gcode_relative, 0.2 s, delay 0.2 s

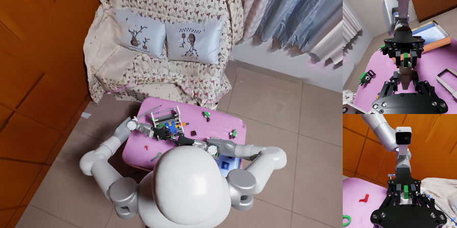R 311 21 213, 32 93 15, 84 -36 41, 18. L 333 35 180, -30 -94 -15, -84 34 -42, 28. Camera 46 33 1262, 37 -1 -93, -7 -100 -2

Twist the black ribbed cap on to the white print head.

T1 G91 G1 X-6.4 Y-9.6 Z12.7 A-0.8 B2.8 C-2.5 S44.0
T2 G91 G1 X0.0 Y0.0 Z0.0 A0.0 B0.0 C0.0 S0.0
